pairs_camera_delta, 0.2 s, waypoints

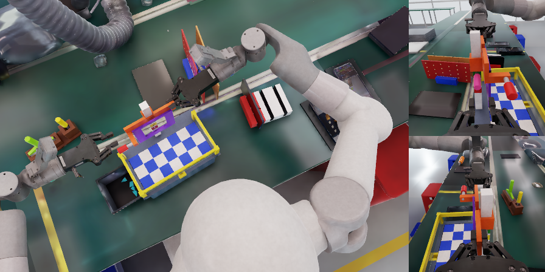R -85 -87 827, -82 56 10, -52 -82 24, 8. L -253 12 842, 84 -45 32, 53 81 -25, 22. Camera 1037, 0 -29 -96

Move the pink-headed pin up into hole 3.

R: position x=+0 y=+0 z=+4 rotation rx=+0.0 ry=+0.1 rz=+0.1 grip=-8 | L: position x=-2 y=+2 z=-3 rotation rx=+0.2 ry=+0.0 rz=+0.0 grip=+1
